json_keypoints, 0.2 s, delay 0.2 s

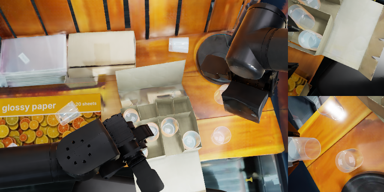R 383 -274 118, -17 -31 -93, 87 -49 1, 40. L 273 62 105, 4 -4 -100, -52 85 -6, 55. Camera 153 24 974, 29 0 -96, 0 -100 0
{"right": {"points": [402.7, -236.2, 230.4, 356.6, -259.2, 118.0, 408.8, -288.3, 118.4]}, "left": {"points": [268.3, 67.0, 224.9, 253.2, 93.6, 103.0, 292.1, 29.8, 107.3]}}

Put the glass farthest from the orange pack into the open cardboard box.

{"right": {"points": [400.2, -151.8, 251.7, 352.7, -154.7, 139.1, 379.0, -194.3, 139.0]}, "left": {"points": [263.4, 161.9, 250.9, 242.5, 196.5, 128.7, 304.1, 126.6, 134.0]}}
